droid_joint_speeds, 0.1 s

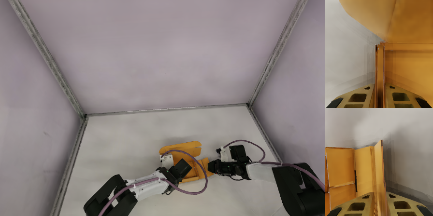R joints 5 97 35 2 -38 20, 309 -175 21, 33 65 -68, 3 -73 -68, 8. L joints -53 108 62 -23 -28 -55, 298 37 36, 56 2 -83, 11 -99 5, 6. Camera -41 63 884, 68 -2 -73, -7 -100 -3

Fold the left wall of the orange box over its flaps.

[-0.01, 0.04, 0.05, -0.07, -0.06, -0.07, 1.00, -0.01, 0.01, 0.02, -0.01, -0.01, -0.01, 0.97]
